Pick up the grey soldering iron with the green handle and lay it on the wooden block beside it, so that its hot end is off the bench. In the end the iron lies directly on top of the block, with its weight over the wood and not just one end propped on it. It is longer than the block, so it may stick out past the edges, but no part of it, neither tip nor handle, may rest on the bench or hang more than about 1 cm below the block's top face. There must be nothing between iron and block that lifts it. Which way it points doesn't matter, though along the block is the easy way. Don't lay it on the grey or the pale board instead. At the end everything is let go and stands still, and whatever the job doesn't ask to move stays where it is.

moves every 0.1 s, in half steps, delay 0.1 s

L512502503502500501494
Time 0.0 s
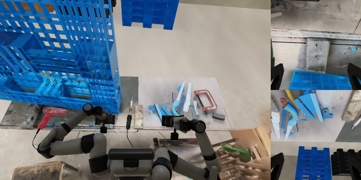C555 R560731355499584555400499499089e601725270 L449770361499600499400499495089e391707301

L522508504503504499494
L530508507
L529510505503504499500e509506518
L522508506e508486515
L520500514505502498491
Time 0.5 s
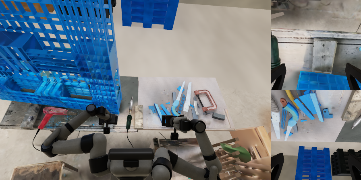C555 R560731355499584555400499499089e601725270 L455772361499600500400499497083e393710303

L525500516505504498491
L531508510504504497500
L527512508504504500500e511500519
L525512507e510490520
L528502515505504498500
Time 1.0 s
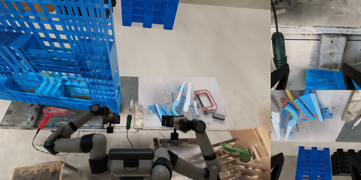C555 R560731355499584555400499499089e601725270 L461774363500600503400500499074e395712307

L529502518505502498500
L523506508503502499500
L521510503502504501491e510488516
L521514508504504502491e511484519
L526506515507504499500
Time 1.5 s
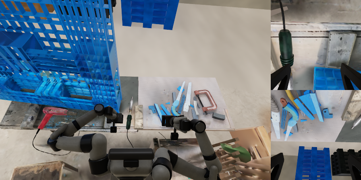C555 R560731355499584555400499499089e601725270 L467776366500600506400500501065e397713311

L529504518506502496500
L530510512504502497500
L529514509503504499500e515500520
L529516505e515496520
L522502510505504498500
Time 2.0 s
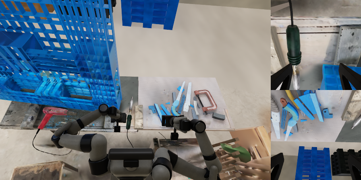C555 R560731355499584555400499499089e601725270 L474778368501600508400501503065e401714316

L522502515505502498495
L522514510504502497495
L528516511504504497500e516508518
L525518507503504499500e516504518
L528514511503504499500
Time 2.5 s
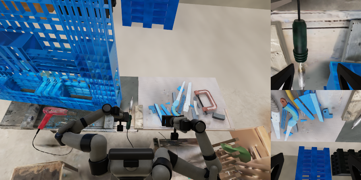C555 R560731355499584555400499499089e601725270 L479780372502599513400502504060e404716319

L529512514505504498500
L526516510504504497500
L521516503
L517518501501504498500
L514520502
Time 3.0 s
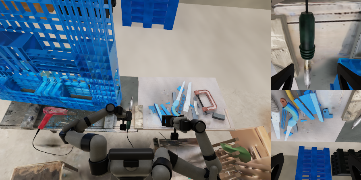C555 R560731355499584555400499499089e601725270 L483782377503598517400502505060e407719322

L513522501e509502509
L513520501501504498500e507500508
L511512505
L510508507
L509510504503502499500
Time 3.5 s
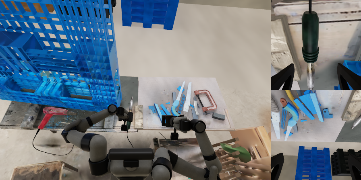C555 R560731355499584555400499499089e601725270 L486786378504598518400502507060e409720324

L510512502
L510512502
L508514502499502497500
L507512499
L509512500501504498500
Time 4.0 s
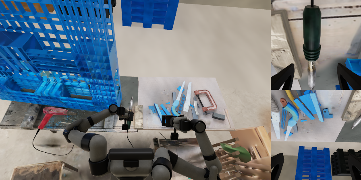C555 R560731355499584555400499499089e601725270 L487787380504598519400502507060e410722325

L509512500
L507514499
L507514499
L509512500501504498500
L509512500
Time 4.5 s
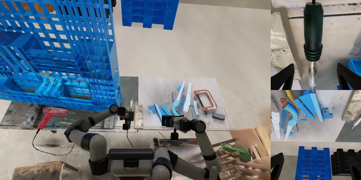C555 R560731355499584555400499499089e601725270 L488789381504598521400503508060e411723325

L507512499
L504508495
L505506494
L503506493
L504504495
L504504495
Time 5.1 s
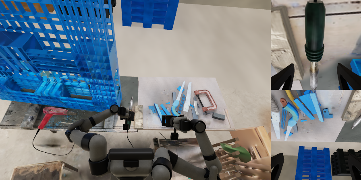C555 R560731355499584555400499499089e601725270 L488790381505598521400503508060e412724326

L502502496
L501504498
L501502498
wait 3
L501510507501500498500
L501516516
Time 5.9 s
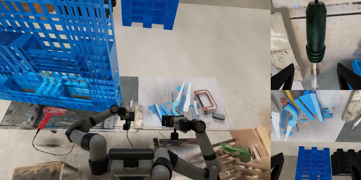C555 R560731355499584555400499499089e601725270 L489790382506598521401504509060e412725326

L500518518502500496500
L502516519
L501518522502500496500
L502518525503500495500
L503518521
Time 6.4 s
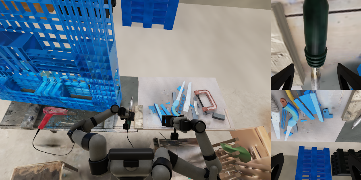C555 R560731355499584555400499499089e601725270 L489796385509597522401507511060e414728326

L503514517
L504512515502500496500
L504512515
L500516513502500496500
L501514512
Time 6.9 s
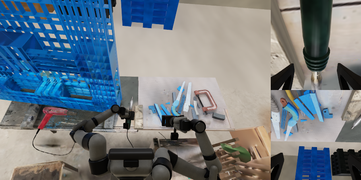C555 R560731355499584555400499499089e601725270 L490801388511597522401509511060e416731327

L501512512
L501510512
L502508510502498496500
L500506509
L498508508
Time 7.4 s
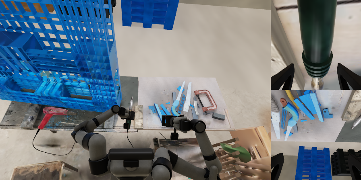C555 R560731355499584555400499499089e601725270 L490804389513597522401510511060e418733327

L500506509
L502506510
L502506510
L500506509
L501506507
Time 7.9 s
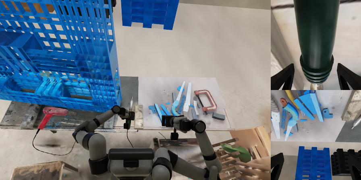C555 R560731355499584555400499499089e601725270 L490807390513597522401510511060e419734327

L501506507
L499502506
L499504506
L498506508
L501506507
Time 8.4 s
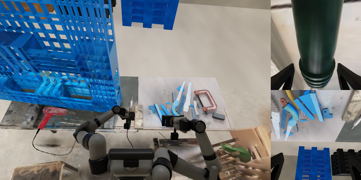C555 R560731355499584555400499499089e601725270 L491809391513597523401510511060e420735327

L501504507
L499500506
L497498505
L497496505502500501460
L497496505502500501460
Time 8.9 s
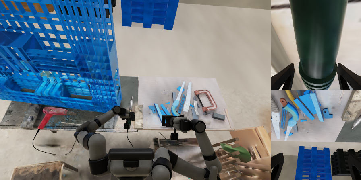C555 R560731355499584555400499499089e601725270 L491809391513597523401510511045e420736328

L497496505500500500460
L498498504500498500460
L500498504501498498460
L499498502502500501460
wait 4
L499488502
L502476501
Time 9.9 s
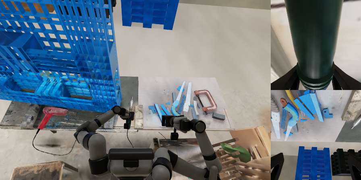C555 R560731355499584555400499499089e601725270 L491809391512597523401510511042e420735328

L504468500
L502464505
L499464506
L500462504
L502460505
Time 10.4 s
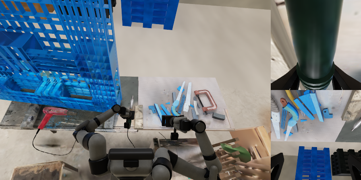C555 R560731355499584555400499499089e601725270 L491803391512597522401510512042e419733328

L501470507
L510478511501498498490
L519482511500496500490
L524480516502494501490
L527480513
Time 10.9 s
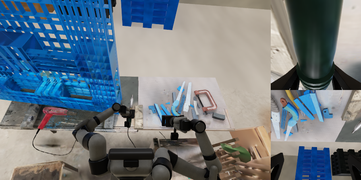C555 R560731355499584555400499499089e601725270 L493800392511597522401509509042e420732329

L531484510501498498490
L528490511
L532490511501496498490
L533488509
L532490508501498498490
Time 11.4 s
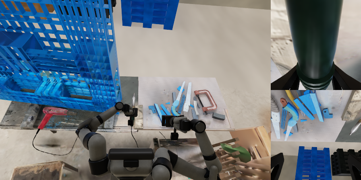C555 R560731355499584555400499499089e601725270 L499798395511597523401510506042e424733332

L528492506
L522492504500498500490
L520494505
L520494505
L522494504500500500490
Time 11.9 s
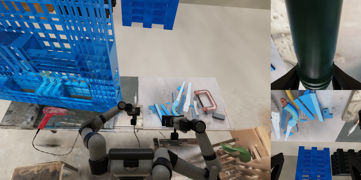C555 R560731355499584555400499499089e601725270 L503798396510597523401510504042e427734333

L520494505
L520494505501498498490
L516494503
L514496502
L514496502
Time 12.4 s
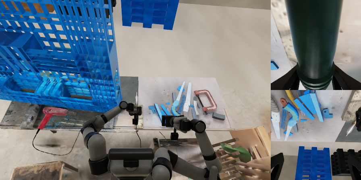C555 R560731355499584555400499499089e601725270 L506798397511597523401511502042e430735334

L516496503
L516496503502500501490
L516496503
L514496502500498500490
L514498502
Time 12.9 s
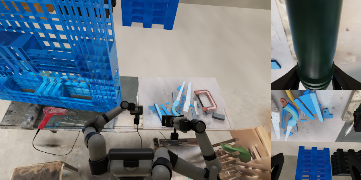C555 R560731355499584555400499499089e601725270 L508798398510597524401511501042e432736335

L517498501
L517496501
L511496501
L506496501
L504496500
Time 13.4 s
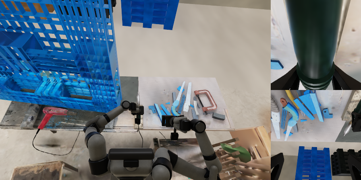C555 R560731355499584555400499499089e601725270 L510798398511597523401511500042e433736335

L504496500
L504496500
L504496500
L504496500
hold
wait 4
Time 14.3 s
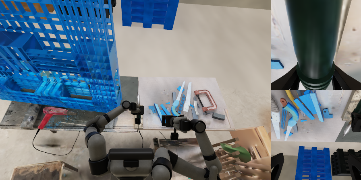C555 R560731355499584555400499499089e601725270 L510798398510597523401511500042e434736336

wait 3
L500504500
L500508500
L500512500
L498514499
L501516498
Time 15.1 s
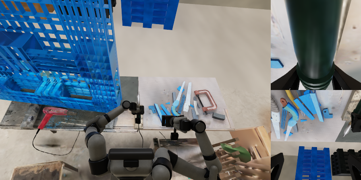C555 R560731355499584555400499499089e601725270 L510798399509597524400510500042e434736336

L502518496
L504514495
L502514496
L502516496
L502516496
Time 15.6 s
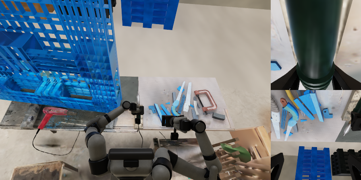C555 R560731355499584555400499499089e601725270 L510800399509596525400510500042e434737336

L503512495
L504508495
L504506497
L504506497
L502508496
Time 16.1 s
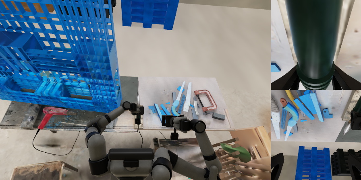C555 R560731355499584555400499499089e601725270 L510801399510597524401510500042e435737335

L500506496
hold
hold
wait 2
L500500500499498502515
L500500500499498502515
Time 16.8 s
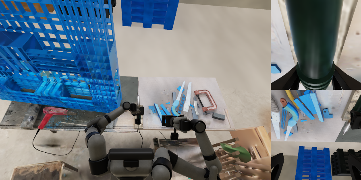C555 R560731355499584555400499499089e601725270 L510802399511597524401511500042e435737335

L498500499500500500513
L496502500
L496502500
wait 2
L497490496
L497478492
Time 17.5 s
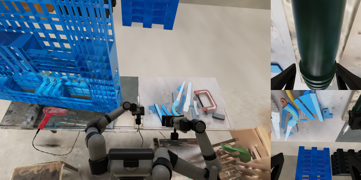C555 R560731355499584555400499499089e601725270 L511801398511596524401512501055e434737335

L494472490
L488474492
L488480492
L492480489
L493478488
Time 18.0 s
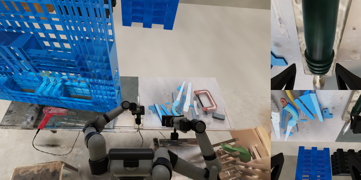C555 R560731355499584555400499499089e601725270 L511794396512596525401512501055e431735335

L492478485
L490478484
L491478482
L492478485
L492478485
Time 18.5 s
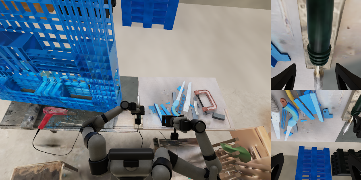C555 R560731355499584555400499499089e601725270 L510787393512596525401512501055e428733334

L492482485
L491482482
L491482481e484470501
L492482479e483466503
L492476483
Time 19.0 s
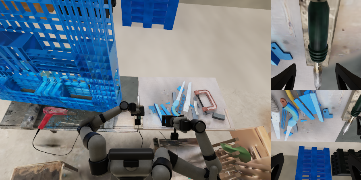C555 R560731355499584555400499499089e601725270 L509782388510596524401511501055e425729334

L497476483
L495482478
L492482479e485470499
L491484482e486464502
L494488495
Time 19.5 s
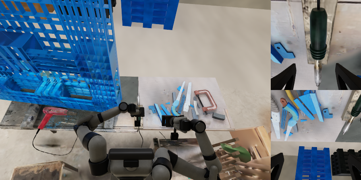C555 R560731355499584555400499499089e601725270 L508777384510596524401510501055e422724333

L498496499
L500502496
L500504496
L500502496
hold
hold
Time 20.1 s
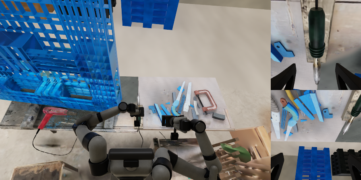C555 R560731355499584555400499499089e601725270 L508776384511596524401511500055e421722334

hold
hold
hold
hold
hold
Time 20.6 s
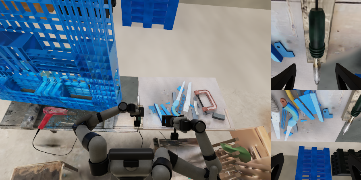C555 R560731355499584555400499499089e601725270 L508776384511596524401511500055e421722334

hold
hold
hold
hold
hold
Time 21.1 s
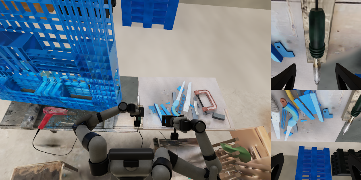C555 R560731355499584555400499499089e601725270 L508776384511596524401511500055e421722334

hold
hold
hold
hold
hold
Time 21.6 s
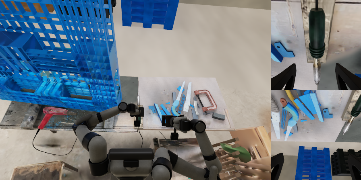C555 R560731355499584555400499499089e601725270 L508776384511596524401511500055e421722334

done
